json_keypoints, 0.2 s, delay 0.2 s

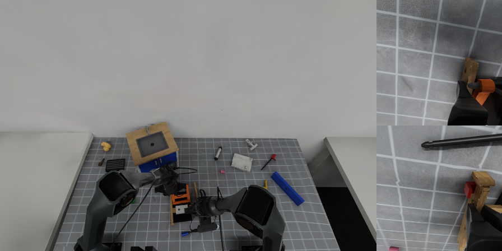R 194 -77 26, 26 4 -97, -16 99 0, 8. L 265 53 22, 1 -2 -100, 13 -99 2, 19. Camera -78 -27 965, 63 1 -78, 1 -100 0
{"right": {"points": [163.0, -82.0, 142.0, 195.9, -90.8, 26.1, 191.4, -63.4, 26.0]}, "left": {"points": [263.9, 56.3, 142.3, 267.4, 34.1, 22.8, 262.5, 72.8, 21.9]}}

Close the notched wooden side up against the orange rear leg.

{"right": {"points": [160.8, -79.4, 142.1, 192.4, -86.5, 25.9, 188.4, -62.3, 25.9]}, "left": {"points": [265.0, 56.2, 142.3, 267.2, 36.2, 22.7, 262.9, 70.7, 21.9]}}
